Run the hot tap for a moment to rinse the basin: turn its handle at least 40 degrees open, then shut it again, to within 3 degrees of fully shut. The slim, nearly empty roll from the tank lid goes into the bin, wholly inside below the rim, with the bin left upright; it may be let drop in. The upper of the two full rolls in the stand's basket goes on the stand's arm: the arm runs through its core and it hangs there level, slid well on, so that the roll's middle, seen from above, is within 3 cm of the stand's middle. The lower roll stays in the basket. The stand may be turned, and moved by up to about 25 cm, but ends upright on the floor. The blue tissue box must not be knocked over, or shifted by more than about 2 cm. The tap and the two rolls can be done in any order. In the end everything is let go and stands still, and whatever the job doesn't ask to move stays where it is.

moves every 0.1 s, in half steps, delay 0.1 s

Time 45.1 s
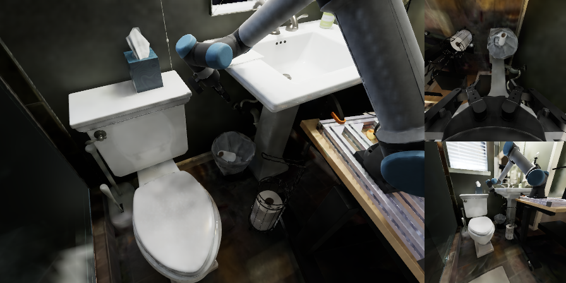C546 R515634445548585523456501590070

R485484467493496518500
R485484469493498518500
R487484471493498518500
R487486473493500518500
R489486477493500516500
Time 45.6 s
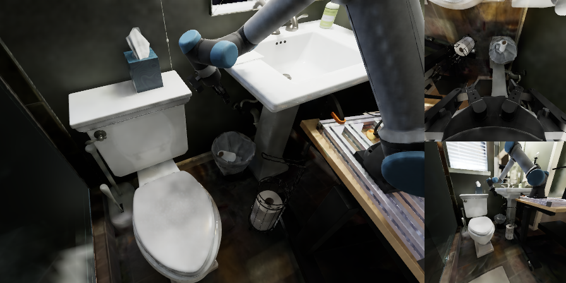C546 R513632440541589520454501589070

R491486480493500516500
R493488484495500512500
R493488486495500512500
R493490488495502512500
R493490488495502512500
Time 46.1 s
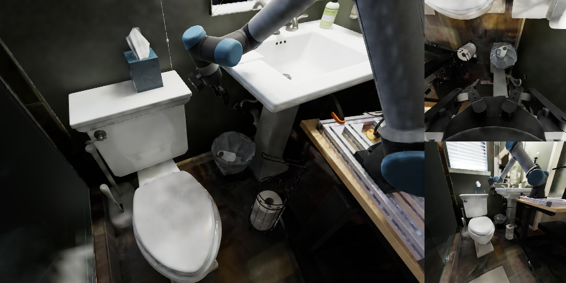C546 R512631436534592517454500589070

R492490490495502512500
R494490492496502510500
R494492492498502510500
R496492494498502508500
R496492496498502508500
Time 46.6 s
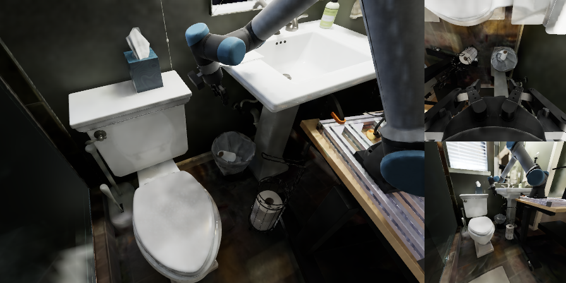C546 R511630434530594515455500589070

R496492496498502506500
R496492496498502506500
R496492496498502506500
R496492496498502506500
R496492498498502506500
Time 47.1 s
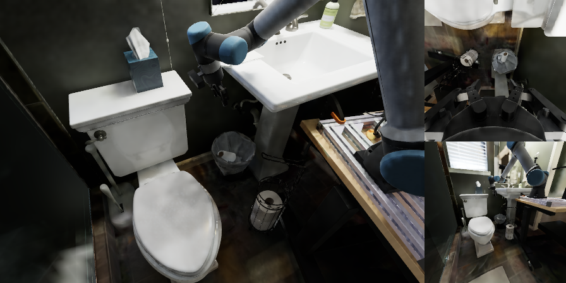C546 R511630432527595513455500590070

R496492498498502506500
R496492498498500506500
R496492496498500506500
R496492496498500506500
R496494498498502506500
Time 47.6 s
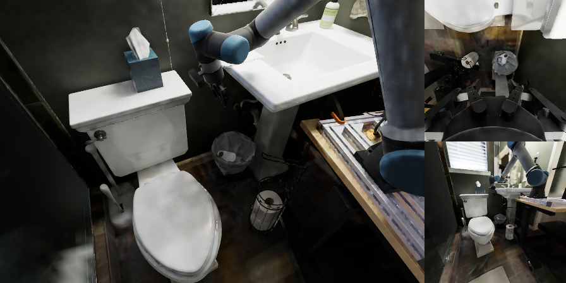C546 R510630431524596511456501590070

R498494500
R498494502
R498494504
R498494504
R500494504
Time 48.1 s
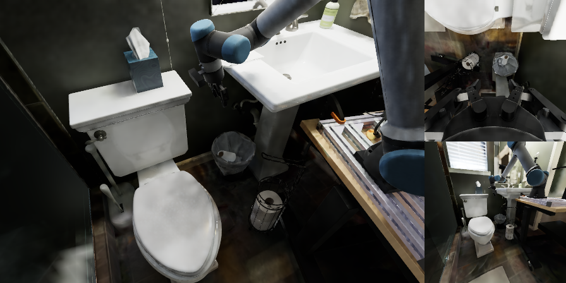C546 R510629431523597510456501590070

R500496504
R500498502
R500498502
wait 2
R500502498
R501506488504504500500
R503512474506510502500
R506520456510518504500
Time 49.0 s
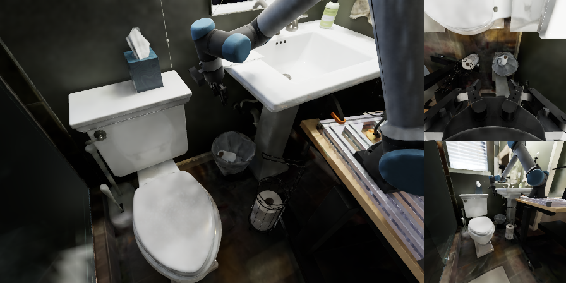C546 R510629431522597511457500590070

R511526438512526505500
R518532421516534507500
R524538403520542509500
R533540387522550511500
R540542376523554515500
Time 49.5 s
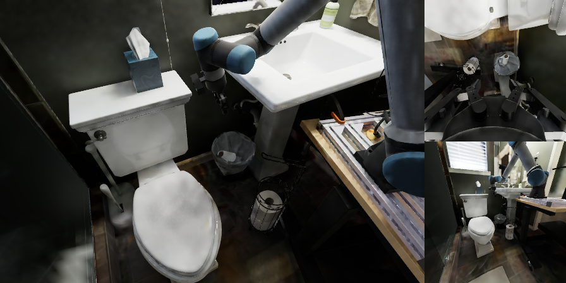C546 R512633422521597514471492595070

R550542366525560517500
R558540358525562519500
R569538353527566521500
R577534351527568523500
R585530352527570525500
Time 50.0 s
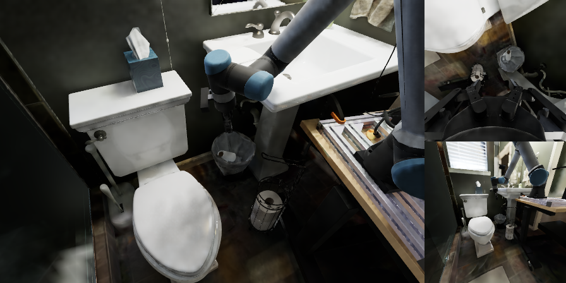C546 R519639402518596521503478598070

R593524354525570527500
R598518358525568529500
R604512365523566529500
R606506373521564529500
R605500383519560529500
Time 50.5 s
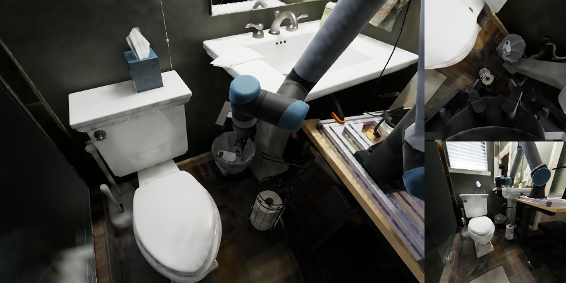C546 R532642381513595528541469586070

R601496394517556529500
R594494406515552527500
R586492420511546525500
R575492433509538520500
R562492449507530516500
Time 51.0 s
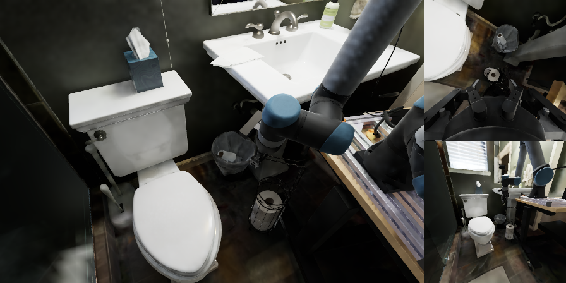C546 R547641365508594533568470567070

R548494462505522512500
R531496475504514506500
R519498485502508504500
R510500492
R506500494
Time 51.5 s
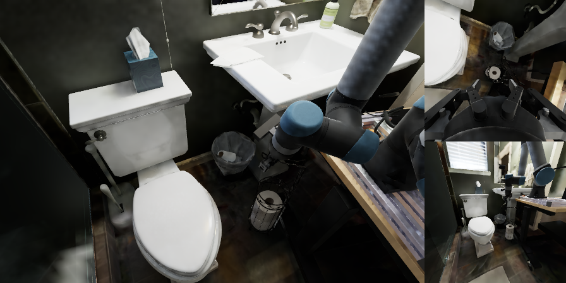C546 R553640360506593535577473558070

R504500496
R504500498
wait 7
R500502502500506502500
R502504504500512504500
R504506508500522506500
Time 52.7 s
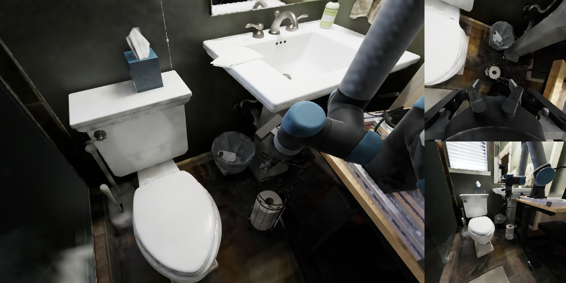C546 R554640360506593535577473557070

R508510510500532508500
R511512515499542512500
R515516517499552514500
R517518519501560516500
R519520521501568518500
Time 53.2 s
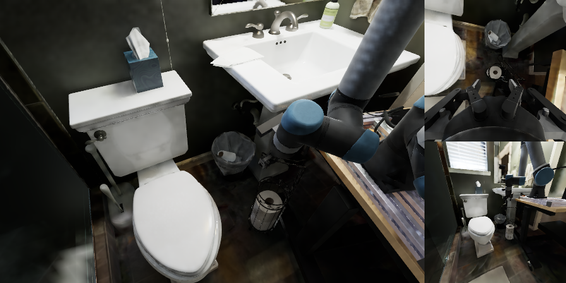C546 R555641362507594534587478543070

R521522523501576520500
R525522525501582522500
R527524525501588524500
R529524525503594524500
R529524525503598524500
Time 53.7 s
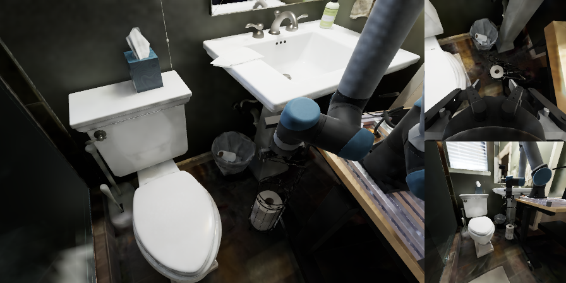C546 R557644365510594532599488505070

R531526527503602524500
R531526527505604524500
R533526526505606524500
R533526526505608524500
R533524524505608524500
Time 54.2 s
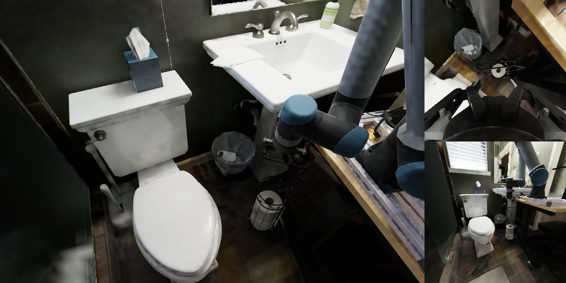C546 R562647370513595528589502454070

R533524524505608524500
R533524522507606522500
R533524520507604520500
R533522518507602520500
R531522517507598518500
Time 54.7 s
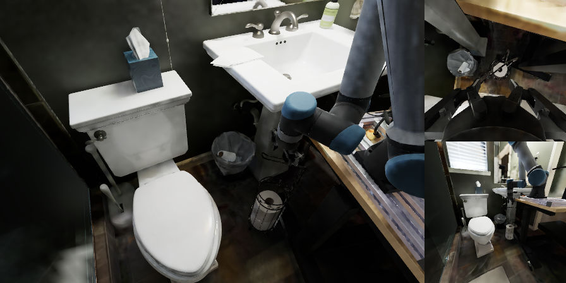C546 R566651373515596523550513414070

R531520515505594516500
R529518513505588516500
R528518511505582514500
R526516511505576512500
R522514509506568510500
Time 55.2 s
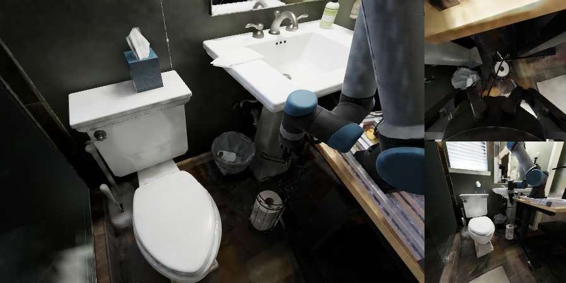C546 R570653376516597519503519402070

R520514507504560508500
R516512505504550508500
R514510503502540506500
R510508500502528504500
R508506498500518502500
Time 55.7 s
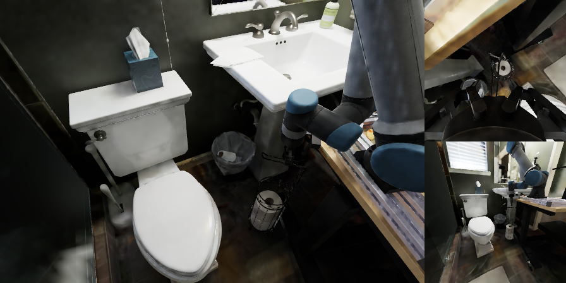C546 R573655378516597517473521406070

R506504498500510500500
R504504498
R504504498
R504504496
R502502498
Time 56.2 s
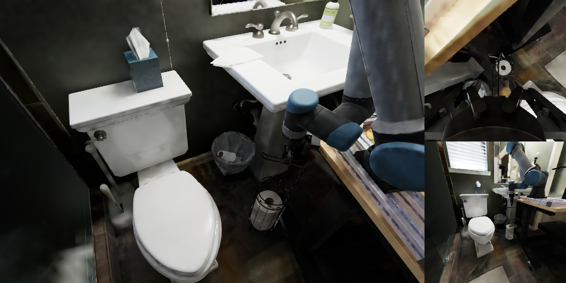C546 R573655378517597516468521408070

R502502498
hold
hold
hold
R500510502500500500485
R502518504500500500485
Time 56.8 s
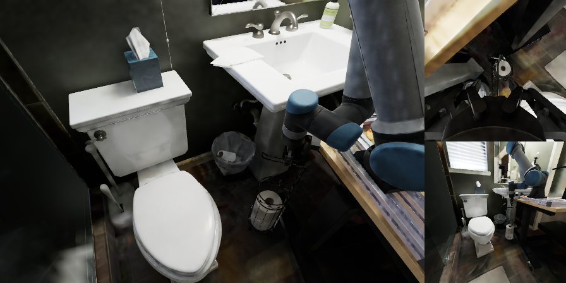C546 R574655377517597516468521408070

R504524504500500500485
R504528506
R504528506500500502493
R502526506
R502522506
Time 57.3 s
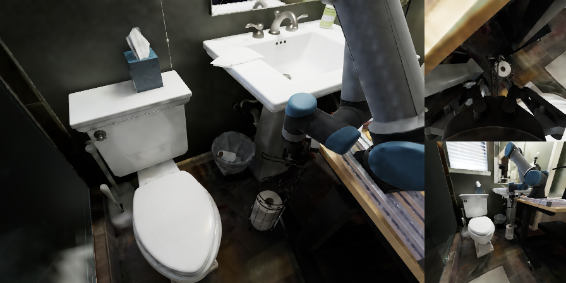C546 R575659377518597516468521408055

R500520506
R500518506
R500516506
R500516506
R500514506
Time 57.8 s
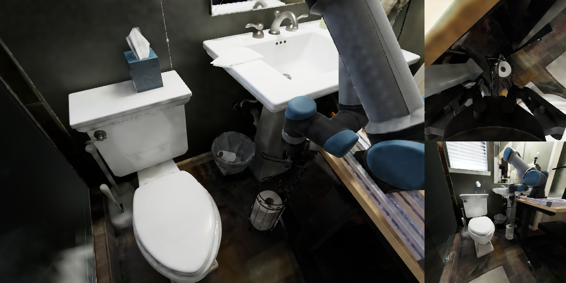C546 R575662378517597515467520408055

R500514506
R500512506
R498512506
R498510504
R498510504
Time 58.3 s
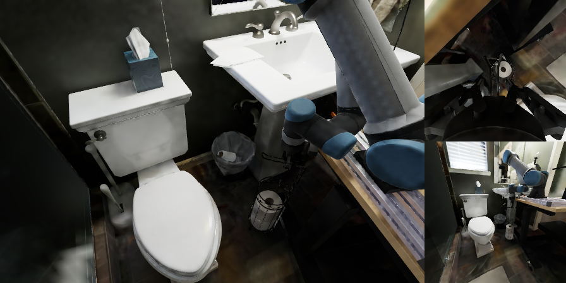C546 R575664378517597515467520408055

R498508504
R498508504
R498508504
R498508504
R498508504
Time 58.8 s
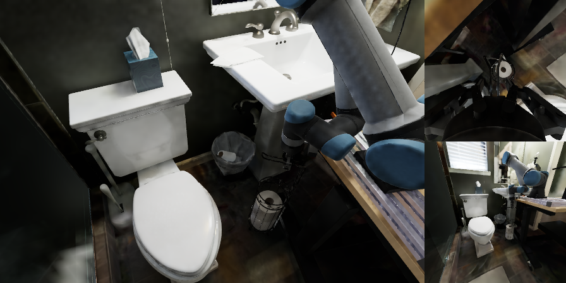C546 R576665378517597515467520408055

R498508504
R498508506
R500508506
R498506504
R498504504
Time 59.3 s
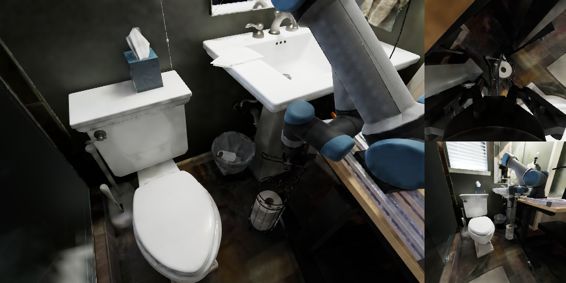C546 R576666379517597515467520408055

R498502504
R498502504
R498500504
R498500504
hold
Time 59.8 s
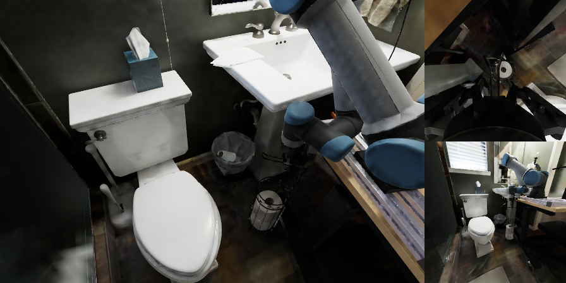C546 R576667379517597515467520408055

hold
hold
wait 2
R498504500500498500460
R498508500500498498460
R498508500500498498460
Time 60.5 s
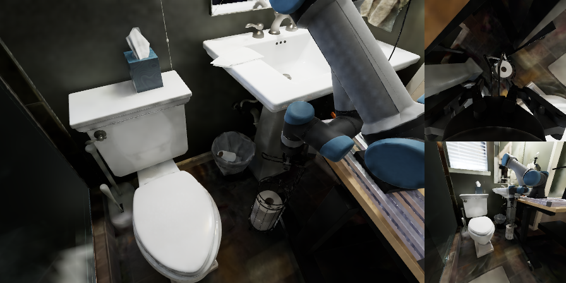C546 R576667379517597516467520408055

R500506500
R498492498500498500460
R496478494500496500470
R500500500500500500476
R500500500500500500476
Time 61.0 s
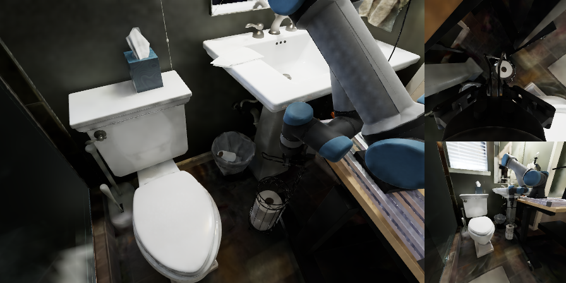C546 R575667379517597516468521407024

R502504500500500500476
R502504500
hold
hold
hold
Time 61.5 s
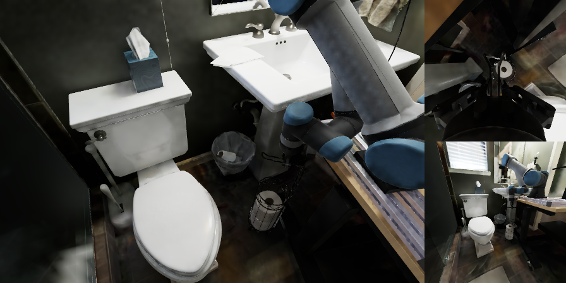C546 R575668379517597516468520407024

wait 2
R498488500
R498476498500498500490
R488474489500486500490
R481476481500476500490
R475482475500468500490
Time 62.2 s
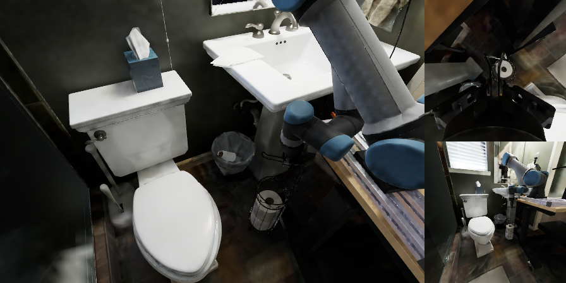C546 R575666379517597516470521407024

R469488471500462500490
R465492468500458500490
R465494468500458500490
R463494468500456500490
R463496468500456500490
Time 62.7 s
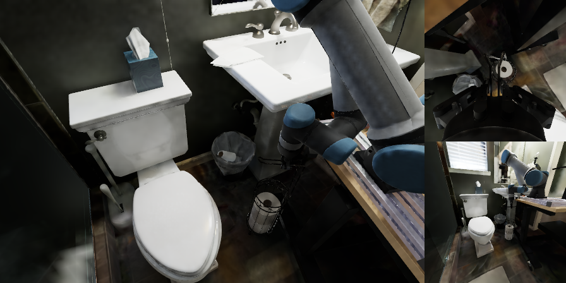C546 R571665375513597519488520403024

R463496468502456500490
R463498468502454500490
R461498468502452502490
R465498470500456500490
R465500470500454500490
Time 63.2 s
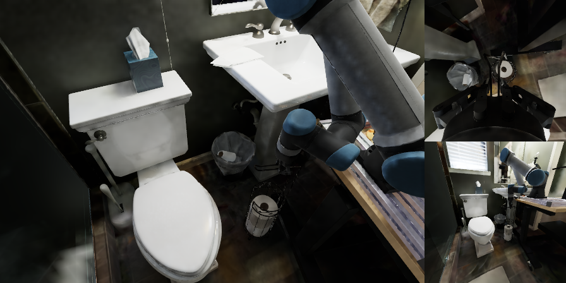C546 R566664370509597522511521403024

R465500468500452500490
R469500473500458500490
R469500473500454500490
R467500471500450500490
R473500477500458500490
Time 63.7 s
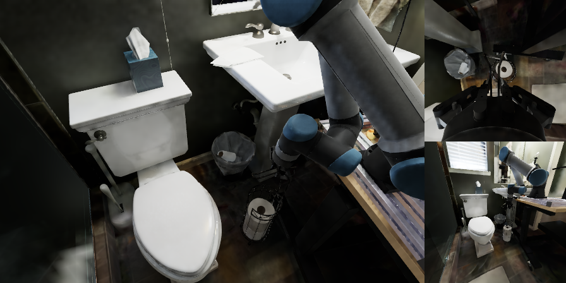C546 R561664366504597523534521408024

R473500475500454502490
R471498475500450502490
R469498473500444502490
R469498473500440500490
R469500471500436500490
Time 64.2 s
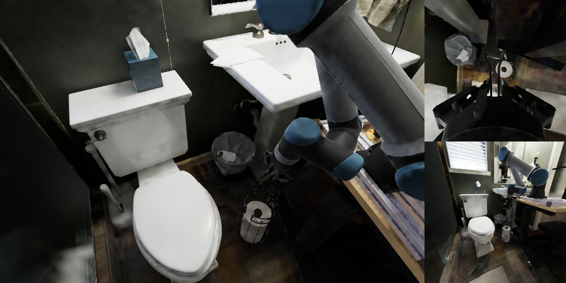C546 R557664362497597523556521420024

R471500471500436500490
R471500473500434500490
R471500473500434500490
R473500475500434500490
R473500475500434500490
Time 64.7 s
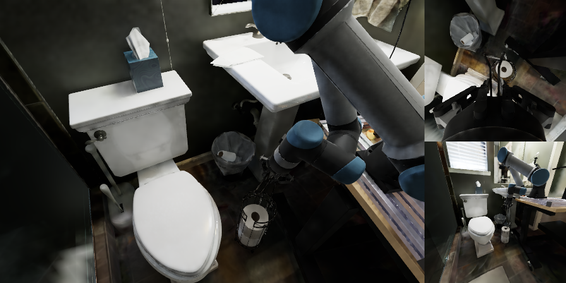C546 R552664358490597521579520442024

R473500475500434500490
R471498473500434500490
R471498473500434500490
R471498473500434500490
R471498475500436502490
